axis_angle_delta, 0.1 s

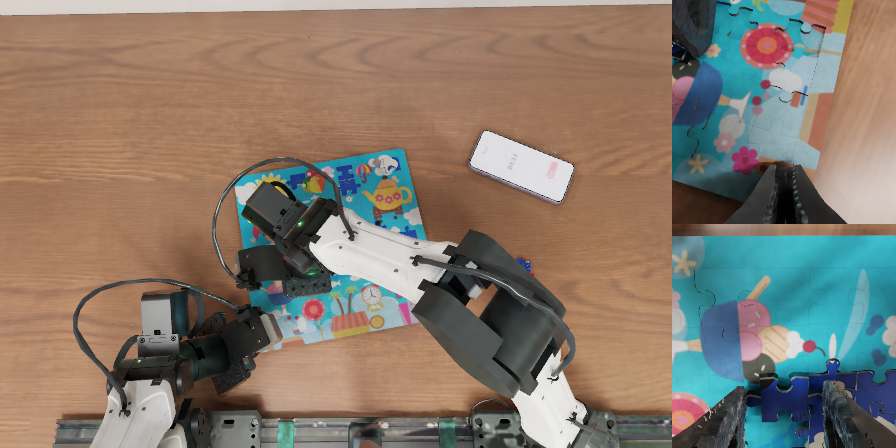R 245 106 22, 2 20 -98, 99 16 5, 41. L 138 157 20, 28 -60 -75, -90 -43 1, 0. Camera 27 30 890, 33 1 -95, 0 -100 -2

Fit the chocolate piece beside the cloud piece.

right position: 0.0 0.0 0.0; rotation: 0.29 -0.51 -0.81 0.2; gripper: 3.7
left position: -1.0 0.6 -1.1; rotation: 0.69 0.72 0.12 4.0
